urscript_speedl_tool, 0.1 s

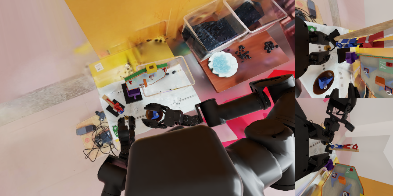R -12 729 117, -94 27 20, 19 -4 98, 49. L -118 837 108, -12 59 79, 99 0 16, 24. Camera 900, 1 96 27, 100 -1 0

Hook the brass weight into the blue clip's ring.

speedl(in_tool([0.000, 0.000, 0.000, 0.00, 0.00, 0.00]), a=5) # right
rq_move(106) # right
speedl(in_tool([0.016, 0.010, 0.026, 0.00, 0.00, 0.00]), a=5) # left
rq_move(255) # left
